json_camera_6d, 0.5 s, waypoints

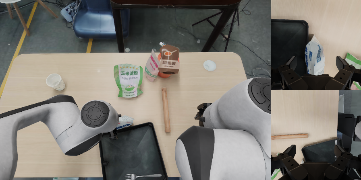R 208 137 551, 2 40 92, -4 92 -39, 85. L -100 142 740, 0 25 97, -24 -94 25, 85. Camera 882, -1 -39 -92
{"right": {"position": [0.208, 0.137, 0.551], "rotation": [0.999, 0.032, -0.032, -0.042, 0.918, -0.394], "gripper": 0.085}, "left": {"position": [-0.100, 0.142, 0.740], "rotation": [-0.970, 0.235, -0.058, -0.242, -0.939, 0.246], "gripper": 0.085}}

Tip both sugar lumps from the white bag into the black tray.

{"right": {"position": [0.208, 0.137, 0.551], "rotation": [0.999, 0.032, -0.032, -0.042, 0.918, -0.394], "gripper": 0.085}, "left": {"position": [-0.101, 0.155, 0.763], "rotation": [-0.969, 0.239, -0.059, -0.246, -0.935, 0.257], "gripper": 0.085}}
